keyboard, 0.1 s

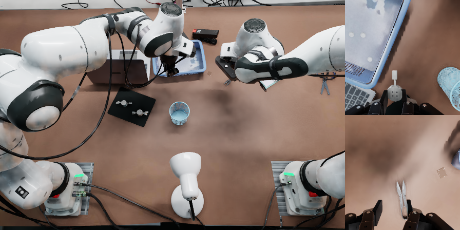R 279 932 521, 3 100 2, -57 0 82, 44. L -37 863 505, -7 100 -4, 50 0 -87, 27. Camera 1028, -2 95 32, 100 2 0

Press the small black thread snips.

R> d6 f5 w6 q1 x1 L> x26
